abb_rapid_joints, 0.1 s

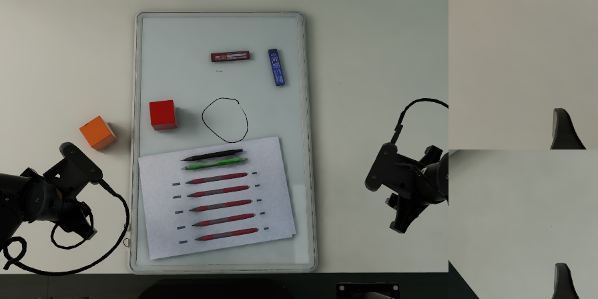R joints -11 84 -42 -1 51 -70, 217 -352 125, 0 -1 -100, 85 -53 1, 39. L joints -11 85 -39 -3 47 33, 218 252 118, 0 2 -100, -70 -71 -1, 40. Camera 164 -17 865, 19 -2 -98, -4 -100 1
T_ROB_R: MoveAbsJ [-10.7,84.0,-41.9,-1.3,51.2,-70.2], vmax, fine, tool0;
T_ROB_R: g_MoveTo 39.2;
T_ROB_L: MoveAbsJ [-11.2,85.0,-39.0,-2.5,47.0,33.3], vmax, fine, tool0;
T_ROB_L: g_MoveTo 40.1;

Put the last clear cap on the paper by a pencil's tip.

T_ROB_R: g_MoveTo 40.4;
T_ROB_L: MoveAbsJ [-11.5,84.1,-39.8,-3.0,48.1,32.4], vmax, fine, tool0;
T_ROB_L: g_MoveTo 39.8;
